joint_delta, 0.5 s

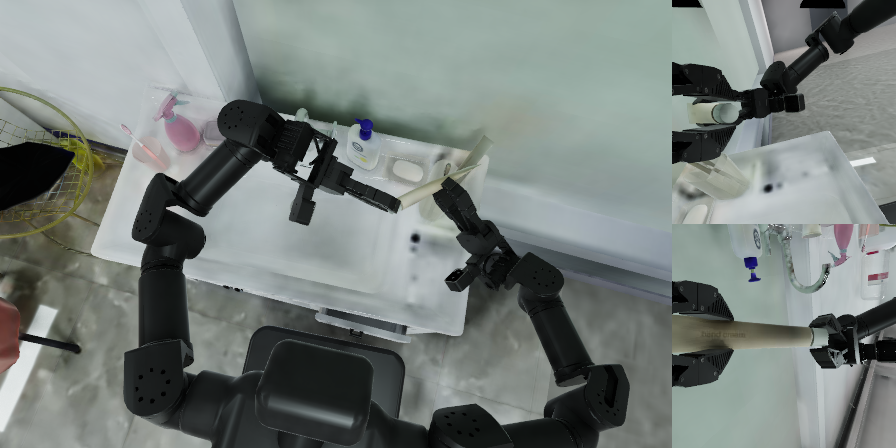R joints -34 -66 54 -88 30 -36 -41, 518 -183 263, 57 74 36, -13 -35 93, 36. L joints -76 27 -56 -75 -9 -62 -55, 437 -74 301, -6 -87 -50, 26 47 -84, 31. Camera 149 -21 1158, 25 6 -97, 21 -98 0

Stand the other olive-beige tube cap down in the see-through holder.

R489499497501523513513464 L509584508400560515472517
